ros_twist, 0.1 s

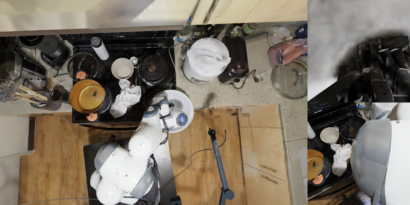R 346 -322 31, 27 18 -95, 63 -78 3, 16. Camera 261 -240 1250, 12 -2 -99, -19 -98 0

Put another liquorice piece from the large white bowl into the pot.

twist: {linear: {x: -0.009, y: -0.004, z: 0.026}, angular: {x: 0.00, y: 0.00, z: 0.00}}
gripper: {position: 0.016}
